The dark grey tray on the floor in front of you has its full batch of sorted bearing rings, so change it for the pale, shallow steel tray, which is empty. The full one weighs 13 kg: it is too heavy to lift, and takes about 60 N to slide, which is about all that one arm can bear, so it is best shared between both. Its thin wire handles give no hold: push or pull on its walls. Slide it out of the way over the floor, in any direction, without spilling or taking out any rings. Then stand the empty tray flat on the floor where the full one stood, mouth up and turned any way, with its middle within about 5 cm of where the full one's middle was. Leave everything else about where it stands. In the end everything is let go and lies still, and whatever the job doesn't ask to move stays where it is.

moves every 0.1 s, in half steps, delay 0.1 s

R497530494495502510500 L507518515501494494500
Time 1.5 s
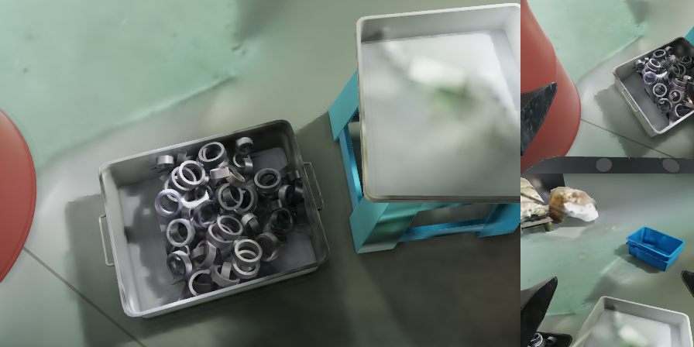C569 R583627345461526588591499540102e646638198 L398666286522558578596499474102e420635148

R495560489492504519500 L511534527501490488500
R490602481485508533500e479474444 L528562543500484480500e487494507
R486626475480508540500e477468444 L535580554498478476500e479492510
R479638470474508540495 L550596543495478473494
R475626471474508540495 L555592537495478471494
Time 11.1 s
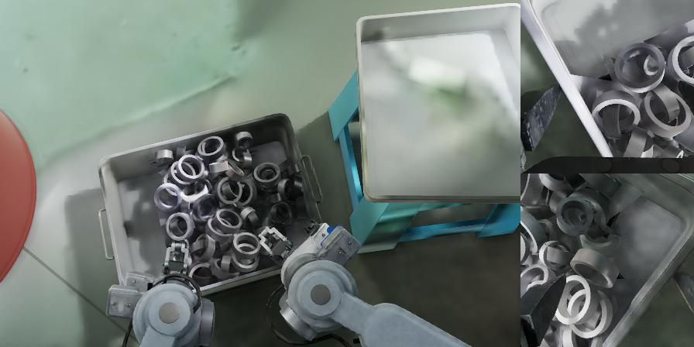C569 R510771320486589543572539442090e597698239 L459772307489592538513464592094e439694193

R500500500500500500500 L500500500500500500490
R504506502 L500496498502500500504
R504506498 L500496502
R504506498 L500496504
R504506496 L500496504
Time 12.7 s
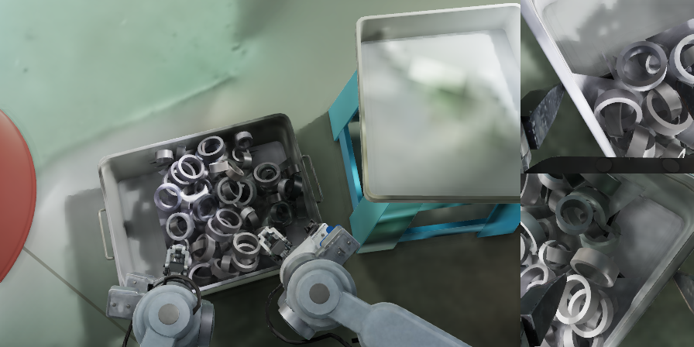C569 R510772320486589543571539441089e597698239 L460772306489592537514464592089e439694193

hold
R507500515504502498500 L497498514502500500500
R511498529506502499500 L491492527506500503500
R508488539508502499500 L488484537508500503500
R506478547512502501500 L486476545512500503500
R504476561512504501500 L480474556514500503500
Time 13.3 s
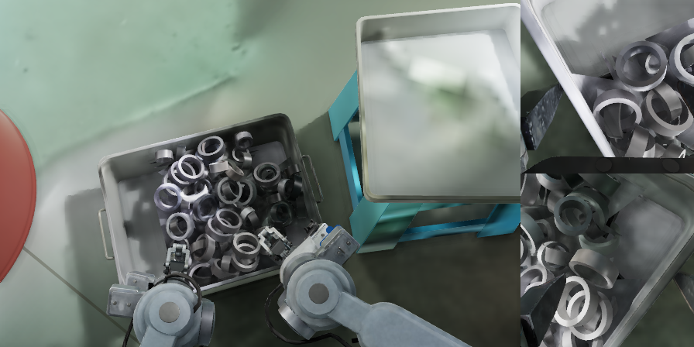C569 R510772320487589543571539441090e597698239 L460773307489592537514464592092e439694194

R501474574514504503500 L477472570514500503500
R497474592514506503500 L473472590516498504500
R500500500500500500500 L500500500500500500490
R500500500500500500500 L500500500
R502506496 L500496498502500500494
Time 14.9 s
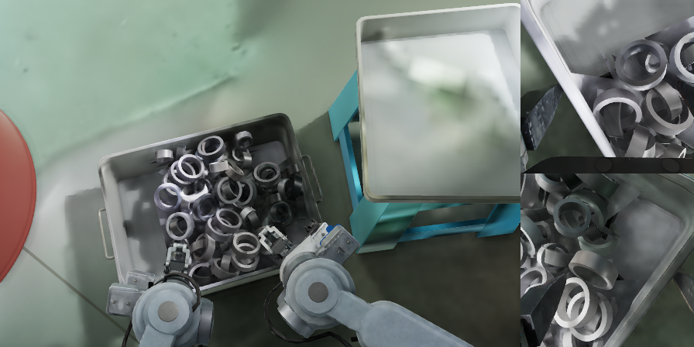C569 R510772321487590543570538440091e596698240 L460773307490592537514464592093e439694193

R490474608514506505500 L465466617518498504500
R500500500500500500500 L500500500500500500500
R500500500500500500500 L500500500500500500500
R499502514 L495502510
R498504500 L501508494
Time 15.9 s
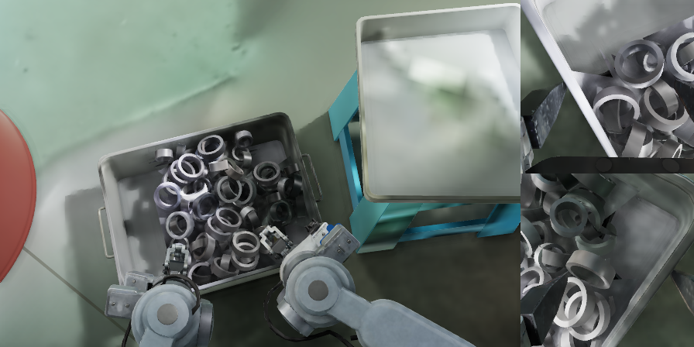C569 R510772320488590542570537440087e596698240 L460771307489592538514464592087e439694193

L500502496
R503496514504500500500 L495504510
R503492528508500499500 L490508521500500502500
R503486534510500499500 L487496529506500503500
R502480542512500501500 L484482537510500503500
R500476558512502503500 L481478550512500503500
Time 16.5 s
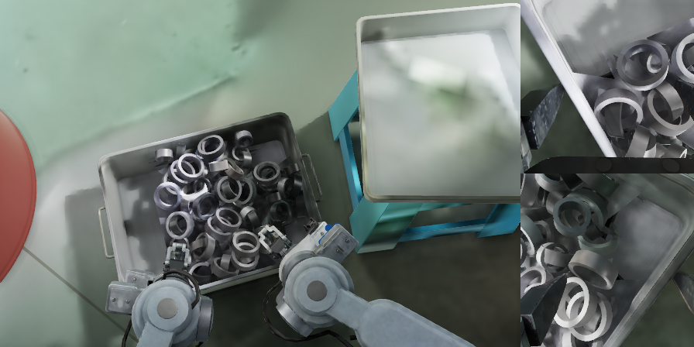C569 R510772321488590543571538441089e596698240 L460773307490593536514465593090e439695195

R497474572512504503500 L478476566514500503500
R493474594514506503500 L471474588514498503500
R489472615516506506500 L465474609516498504500
R485472639515506508500 L459474637518498504490
R500500500500500500500 L500500500500500500493
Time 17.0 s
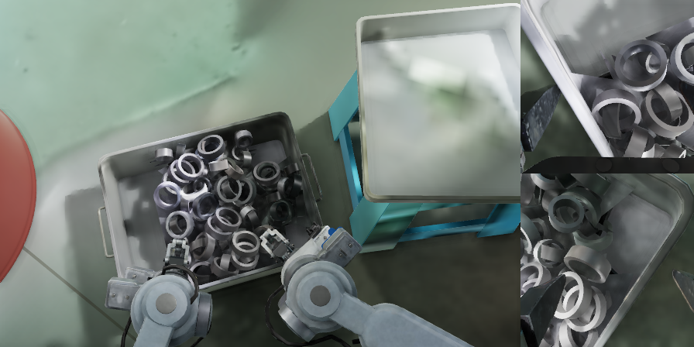C569 R509772320487591540570537439089e597698240 L459773308490593536514466593094e439695196

R500500500500500500500 L500500500500500500493
R492506521 L490502523
R499502514 L496500496
hold
hold
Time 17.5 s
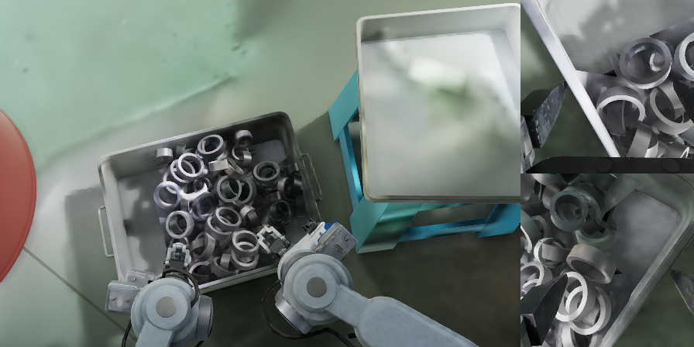C569 R509772320487591540570537439087e595699241 L460773307490593535514466593087e439695195

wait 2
R504500504498512502514 L494500499500490496500
R507502507494524503500 L490500501499480490500
R511504509491536505496 L488500503498470484500
R515506513489544505490 L482502502498462482500
R513506511489540505493 L482504502498464484500
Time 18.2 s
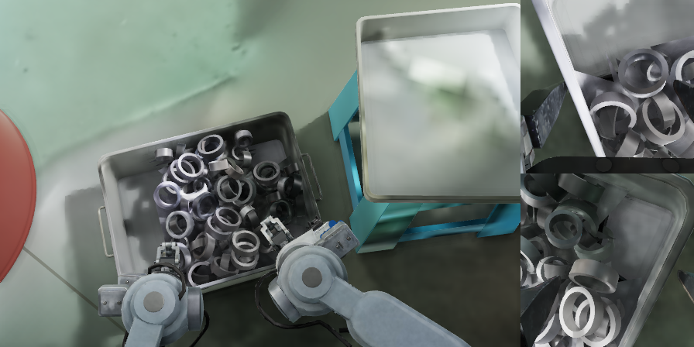C569 R511773322493593537552535422090e590700240 L457772307493594533491467594087e442696195

R511506511491534505500e475504508 L484504500499470488500e501502506
R509504511494522503500e489502515 L489502505499484494500e483498510
R503500514498508500500 L491500509500496498500
R499490526504504500500 L492492521504498500500
R499482534508502501500 L487484531508498503500
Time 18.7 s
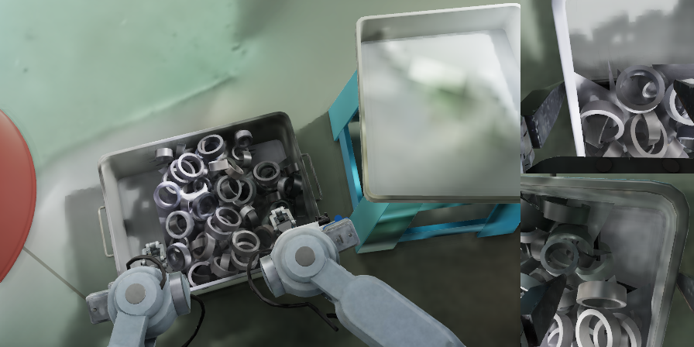C569 R513773324497594534538532413090e585701241 L455773307494595530476469592087e443696195

R498474544514502501500 L484478539512498503500
R499466554516502502500 L479470546514498505500e485500513
R498464560518500502500 L479470552516498506500e482500518
R498464566518500504500 L478468558516500506514
R495462572518502504500 L476468564516500506500
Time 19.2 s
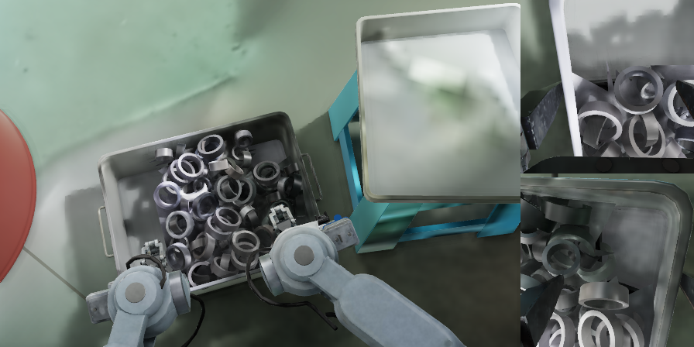C569 R513773325497594534538533413094e585701242 L455773308494595531476468592095e441696196

R495462576518502504500 L476466566516500506494
R494462580520502504495 L476466566514500505488
R494460586520502504494 L475466570516498506489
R500500500500500500500 L500500500500500500494
R500500500500500500500 L500500500500500500495
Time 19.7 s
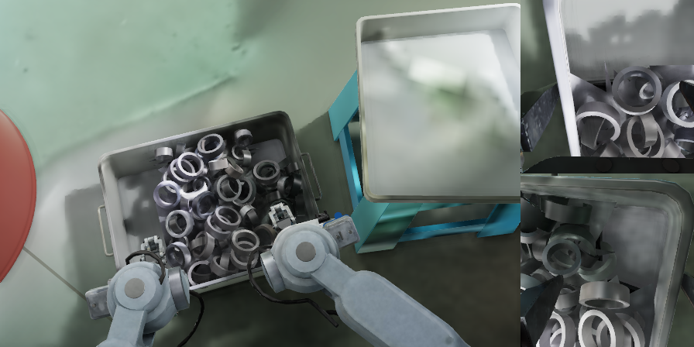C569 R513774322496595532537531412092e585701242 L455774309494595530476469592095e441696197

R494494525508500501500 L498496498502500500494
R499494514 L498496500
R500496504 L498496504e500500498
R500496504 L500496504
R500496504 L500496504
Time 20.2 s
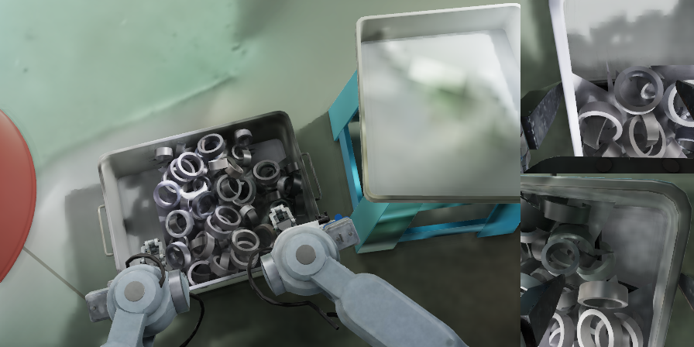C569 R513773325496594534537533413091e586701242 L455773308494595531476469592090e441696197

R501496508502498500500 L501496506502498500500
R503496512502496500500 L503496506502496500500
R504496517502494500500 L507496509502494500500
R506496521 L509496509
R505486533508498499500 L504488522506498501500
R504478547512500499500e508496521 L497478536510498501500
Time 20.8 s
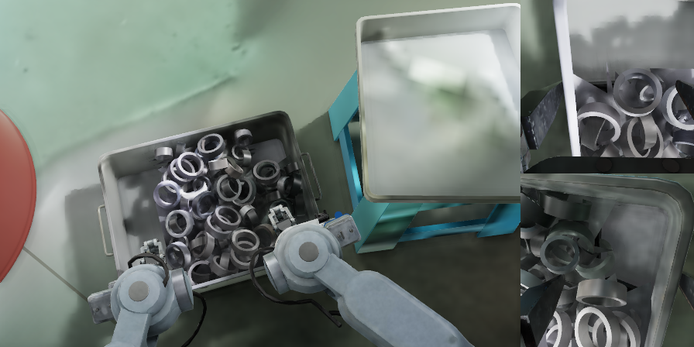C569 R512774325495594533540532414092e587701243 L454773308492595531473468591090e442696197

R505470557514502501500 L492472545514500503500
R504464567518502502500 L487464555518500504500
R503462573520502502507 L486462559518500504500
R503460577520502502500 L484460565518500504500
R500460580520502502500 L483460569518500506500
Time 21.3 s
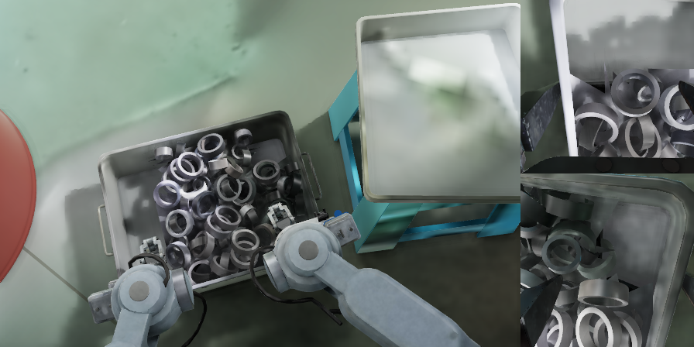C569 R512774326494594533540533415095e587700244 L454773309492595532473467591094e442696197

R498460582520502502500 L481462573518500506500
R500500500500500500500 L500500500500500500506
R500500500500500500500 L500500500
R502494500 L500496498
R504494500 L500496500
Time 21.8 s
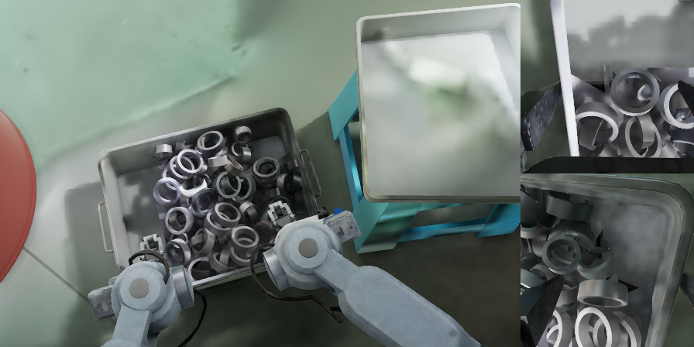C569 R512773326494594534540533415092e587700245 L454773310492594532473467591092e442696197

R502496502 L500496502
R502498504 L500498504
R502498504 L500498504
R502490518506504501500 L496490516504502500500
R503480534510508499500 L493484529506504501500
R502474544512506499500 L490478537508504501500
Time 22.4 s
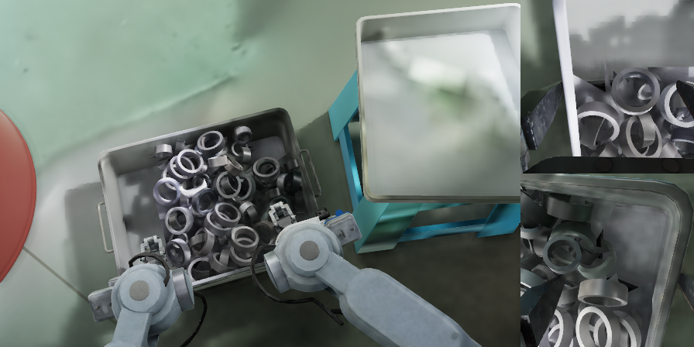C569 R512773326495594535538534414091e588700244 L454773310492594532475467591091e442696197

R501466554514502501500 L483470547512500503500
R500464560516502502500 L481468550514500503500
R498462566518502502500 L480466556516500506500
R497462572518502502500 L478466562516498506500
R497462576518502504500 L478466566516498506500
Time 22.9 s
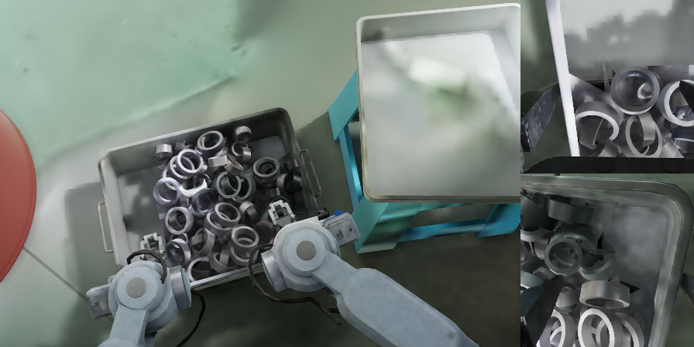C569 R512773327496593535538534414095e587701245 L454773311493594532475467591095e441696198

R495462578518502504500 L477466570516500506500
R500500500500500500500 L500500500500500500500
R500500500 L500500500
R500498504 L500496498
R500498504
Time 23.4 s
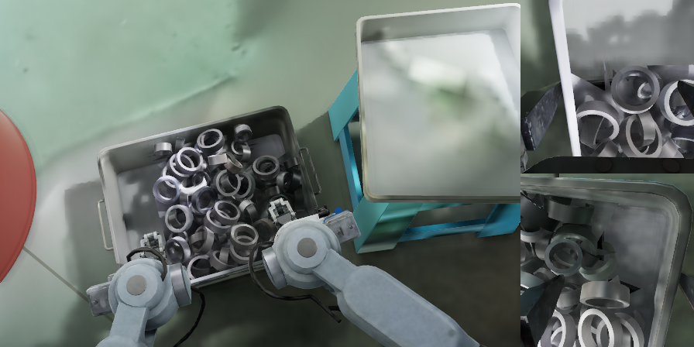C569 R512773328495593535538534414092e587700245 L454773311493595532475467591091e441697198

R498496504 L500496502
R500496504
R500496504
R498490518504500500500 L496492516506500501500
R497482534508500501500 L493486529508500503500
R498474544512500501500 L488478537510500503500
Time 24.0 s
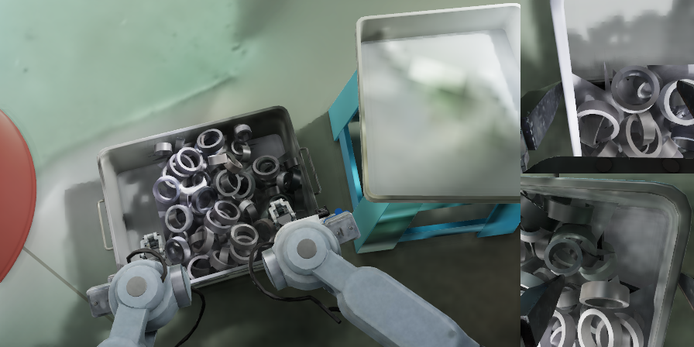C569 R512773328495593535538534414092e587700245 L454773311493594532475467591092e441696198

R499466556516500502500 L483470547514500503500
R496464562516500502500 L481470550516500506500
R496462566516502502500 L480468556516500506500
R495462570518502504500 L480468562516500506500
R500500500500500500500 L500500500500500500500
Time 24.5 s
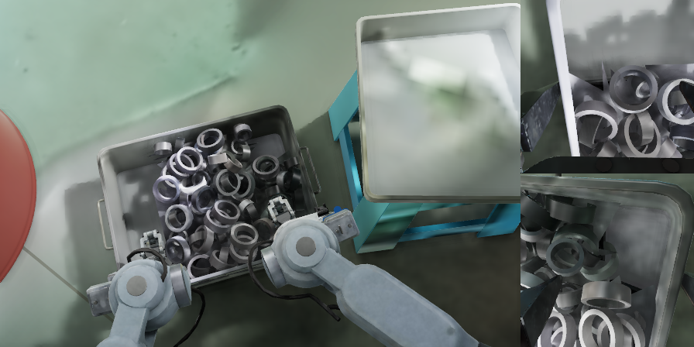C569 R512773329495593536538535414096e587700246 L454773312493594533475466591094e441696198

R500500500 L500500500500500500500
R502496498 L500496498
R502496500 L500496498
R500496502
R500496504
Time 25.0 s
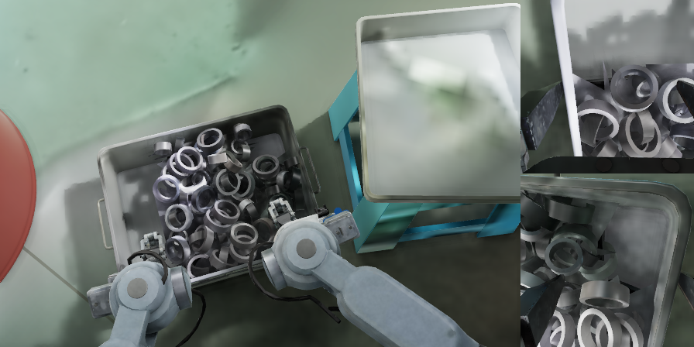C569 R512773328495593536538535415091e587700245 L454772311493594534475465591091e441696198

R500496504
R498490516504500500500 L497496514
R499484530 L495492528502500500500
R500478540508500503500 L491484535506498501500
R499472550514502501500 L486478543512498503500
R499470554516502502500 L486476545514500503500
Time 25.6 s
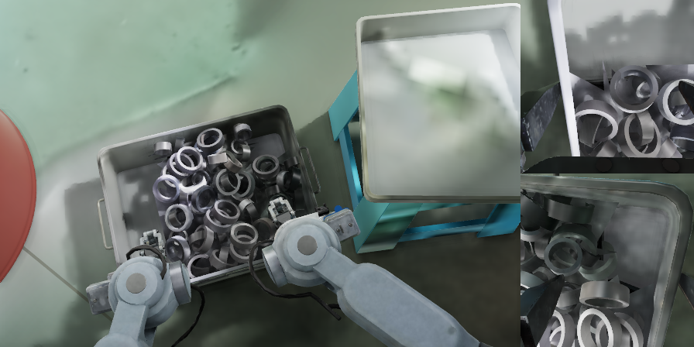C569 R512773328495594535538534414093e587700246 L454772312493594532475467591094e441697199

R499468556516502502500 L483474547514500503500
R498468558514502501500 L483474549514500503500
R498468560514502501500 L483474553514498503500
R496468564516502504500 L483474555514498505500
R496468564516502504500 L480474556512500505500
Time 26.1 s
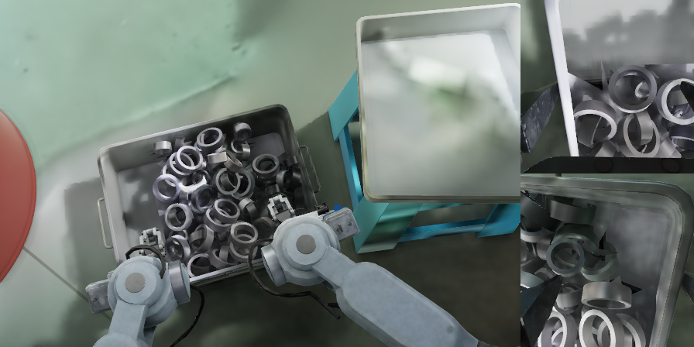C569 R512773329495593535538535414096e587700246 L454772312493594533475466591094e441697199

R500500500500500500500 L500500500500500500500
L500500500
R502496498
hold
hold
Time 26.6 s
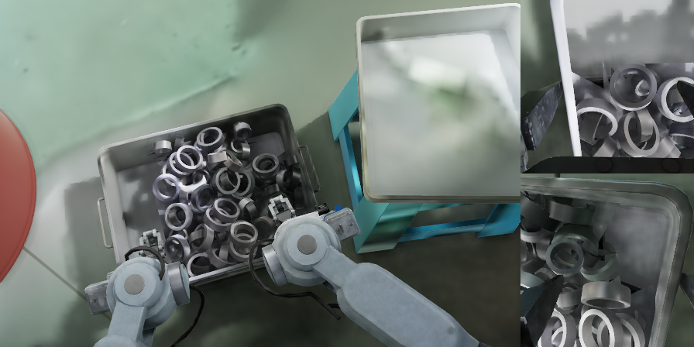C569 R512773329495593536538535414092e587700246 L454772312493594533475466591091e441697199

R500498504
R500498504
R498492518504500500500 L497502514
R497486530 L495502528502500502500
R498480540508500501500 L491492535508498503500
R499472550514500501500 L486480541512498505500
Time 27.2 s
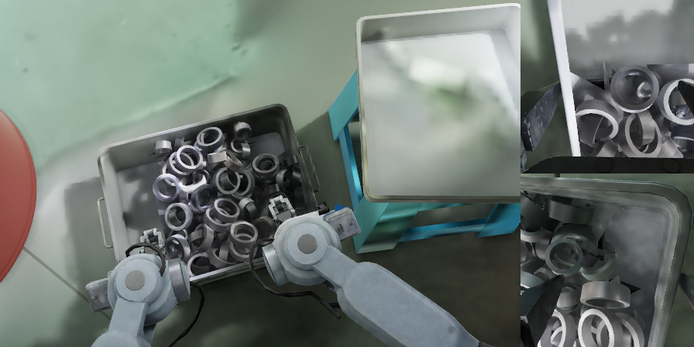C569 R512773329495594535538534414093e587700246 L454773312493595532475468591094e441697200

R499470552514500501500 L484476545512500505500
R497470556516502502500 L483474547512500505500
R496470558516502502500 L483474549512500503500
R496470560514500501500 L483474551514500503500
R496470560514500501500 L481474552514498503500
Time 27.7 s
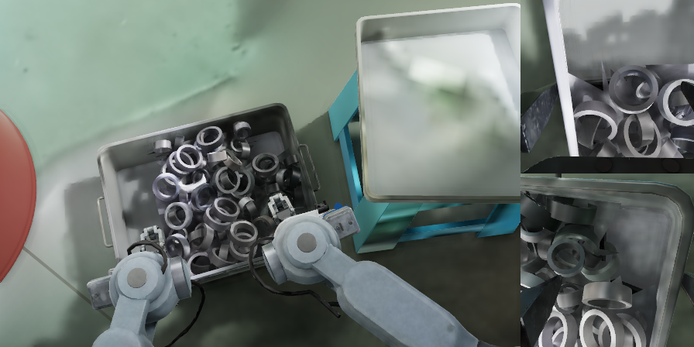C569 R512773330495593536538535415096e587700246 L454773313493595532475467591094e441697201

R500500500500500500500 L500500500500500500500
R500500500 L500500500500500500500
R502496498 L500496496
L500496498
Le500500498
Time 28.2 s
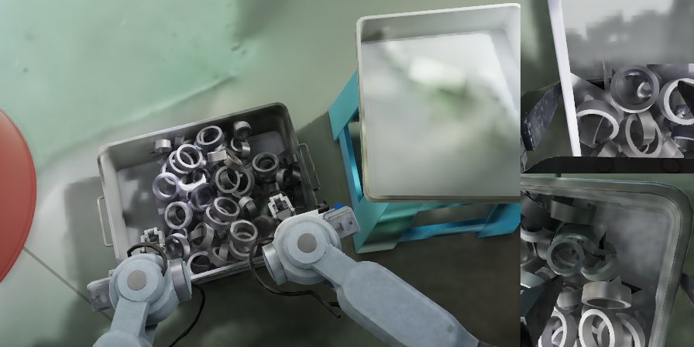C569 R512773330495593536538535415092e587700246 L454773313493594533475467591091e441697200

hold
hold
R500494516 L497492514504498500500
R499488528504498500500 L496488526506498501500
R500482538508500501500 L491480533508498503500
R499474548512502501500 L486474541512498503500
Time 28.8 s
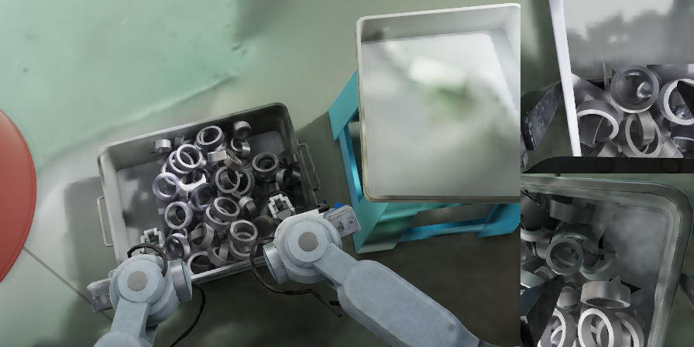C569 R512773330494593535539534415093e587700246 L454773313493594532474467591093e441697200

R499472550514502501500 L486472545512500503500
R499472554514500501500 L485470549514500503500
R499472556514500501500 L485470551514500503500
R498472558514502501500 L483470553514500503500
R500500500500500500500 L500500500500500500500
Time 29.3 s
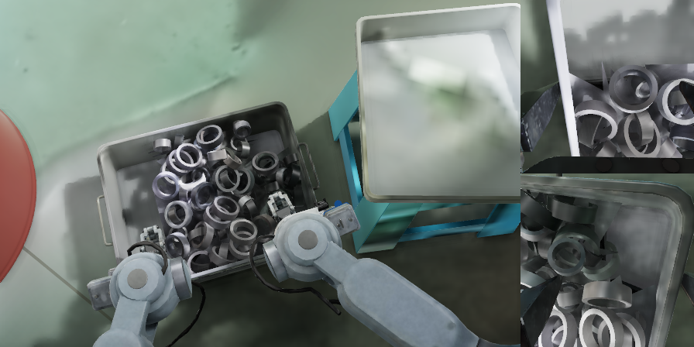C569 R512773331494593536539535415095e587700247 L454773313493594533475466591094e441697200

R500500500500500500500 L500500500500500500500
R502496498 L500496498
R502498498 L500496498
hold
hold
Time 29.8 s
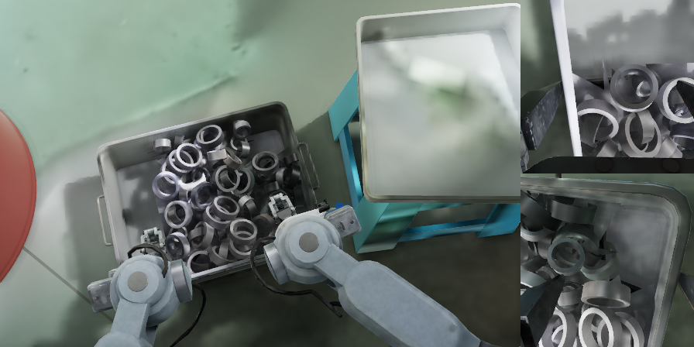C569 R512772330494593536539536415092e587700246 L454772313493594533475466591091e441697200

hold
R498492518504500500500 L495494514502500500500
R497484536506500501500 L491488527504498500500
R497472552512500501500 L484480539510498503500
R495460568518502502500 L479470550514498505500
R495458572520502502500 L477468556516498506500
R493456578520502502500 L476468562516498506500
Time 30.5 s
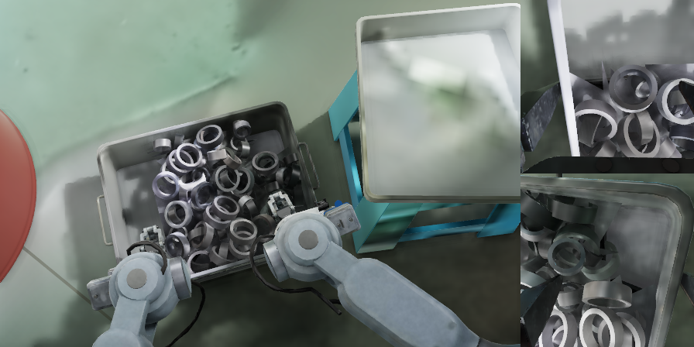C569 R512772331494593537539536415095e587700247 L454772314493594533474466591094e441697201

R500500500500500500500 L500500500500500500500
R500500500 L500500500500500500500
L500498498
hold
hold
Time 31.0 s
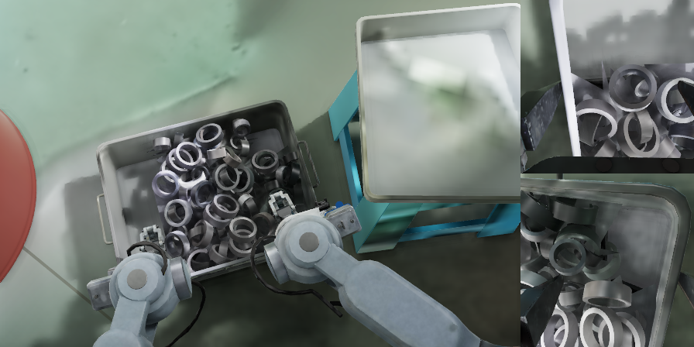C569 R512772331494593537538537415093e587700247 L454772314492594534474465590091e441697200

hold
hold
R498496518 L496496516502500500500
R497490536 L491492529504500502500
R495478552508500499500 L484484541508498505500
R496464566518500502500 L479474550514498505500
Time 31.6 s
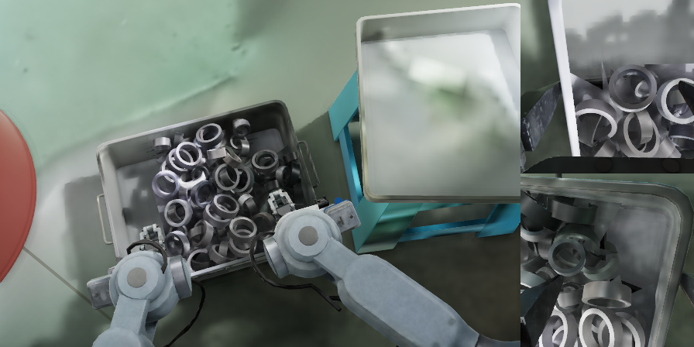C569 R512773332494594535539534414095e587700248 L454772314492594533474466591095e441697201

R493462572520500502500 L479472556516500506500
R500500500500500500500 L500500500500500500500
R500500500500500500490 L500500500500500500500
R502500498502500500504 L500498496
R500500500
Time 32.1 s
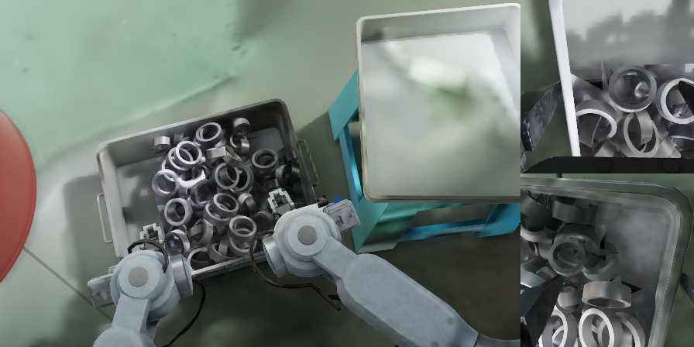C569 R512772332494593536539535415093e587700248 L454772314492594534474465590092e442697201

hold
hold
hold
R498494520504500500500 L497496514
R499488536508500501500 L493492527504500500500
R497476552512500501500 L486482541510498503500
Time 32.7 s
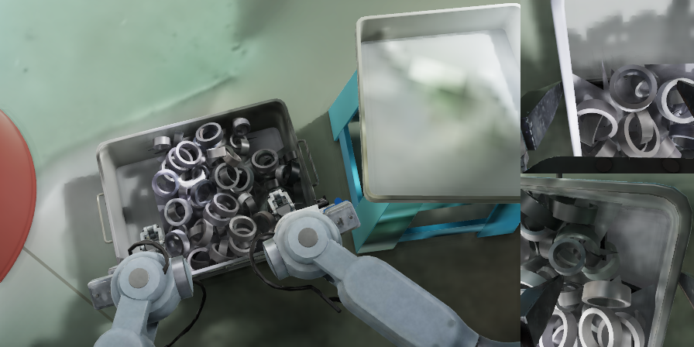C569 R512772332494593536539535415094e587700248 L454772315492594533474466590093e442697201

R495464568518500502500 L479472550514498505500
R493462574520500504500 L479472554514498505500
R492460580520502504500 L476470560516500506500
R490462581518502504500 L476470564514500505500
R500500500500500500500 L500500500500500500500
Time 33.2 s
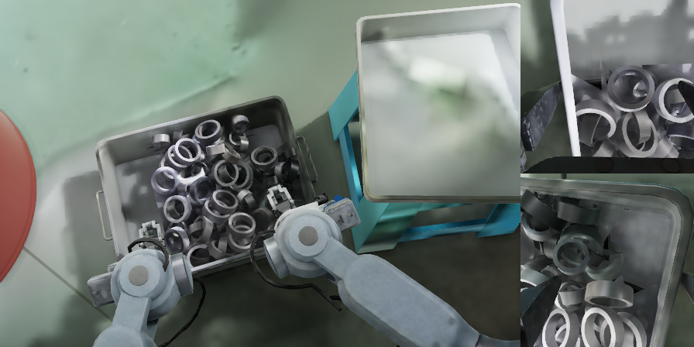C569 R512772334493592538539538416095e587700248 L454772316492594534474465590094e442697202

R500500500500500500500 L500500500
R495508508 L499500510
R501506492
R503506486 L505502490
R503508486 L505502490
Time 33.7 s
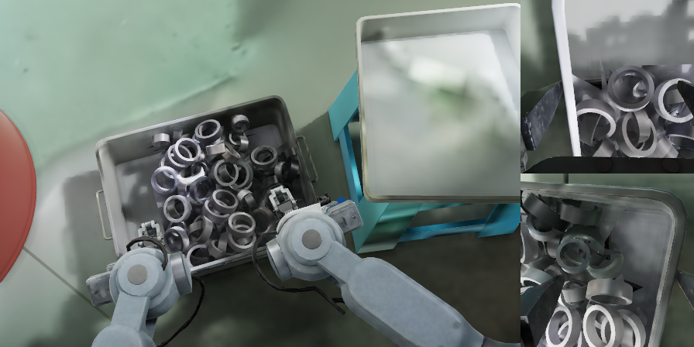C569 R512770334493591540539540417092e588700247 L453771316491593535474464590092e441697202

R501508486 L505502492
R501510488 L505504494
R501510488 L505504494
R501510488 L505504494
R500514504 L503506510500502500500
R496516520494498497500 L501506526
R495504530498500498500 L495496532506500501500
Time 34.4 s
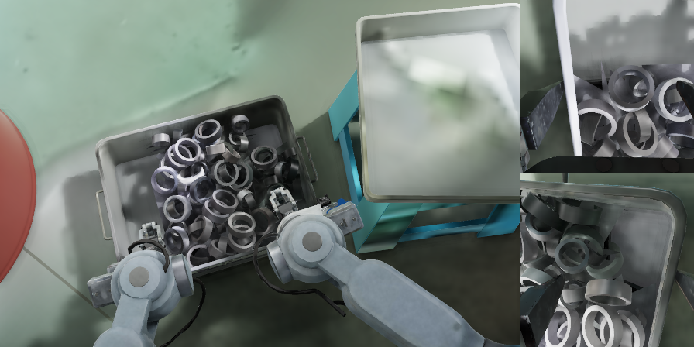C569 R512772334493592538540538416091e588700247 L454772316491594534474465590091e442697201

R498486538508502501500 L486482537510500503500
R500500500500500500500 L500500500500500500500
R500500500 L500500500
R501510490 L498498504
R501510490 L497498506
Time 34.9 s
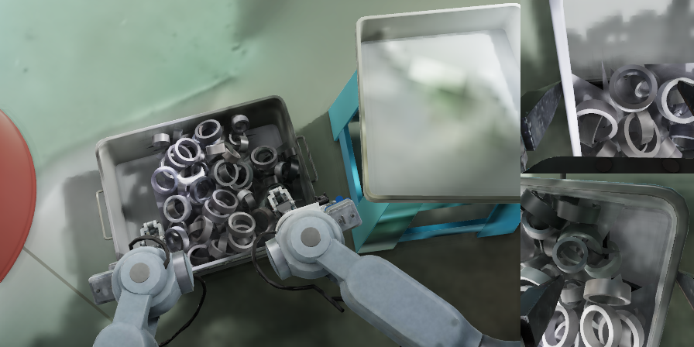C569 R512771334493592539540538417091e588700248 L454772316492594534474465590092e442698203

R501508492 L497498506
R503508492 L497498506
R503508492 L497498506
R499506508 L494492518504500500500
R498504526498502500500 L489488531506500501500
R497492534502502500500 L484482539508500503500
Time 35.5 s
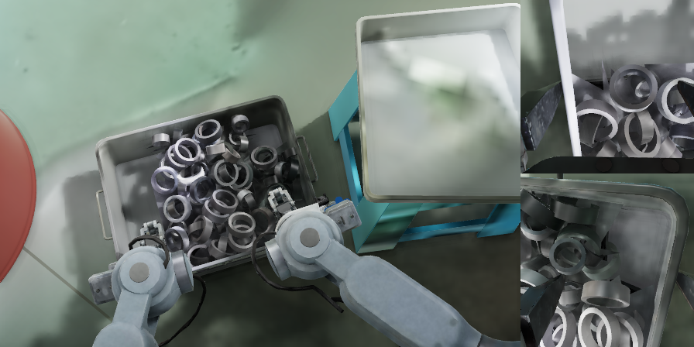C569 R512773334493593537540536416091e587700248 L454773316492594533474466590093e442698203

R496478542510502501500 L480474544512498505500
R490474559512502503500 L474472564514500505500
R487474577514502503500 L468470583516500506500
R481472591514500505500 L464470599518500506500
R500500500500500500500 L500500500500500500500
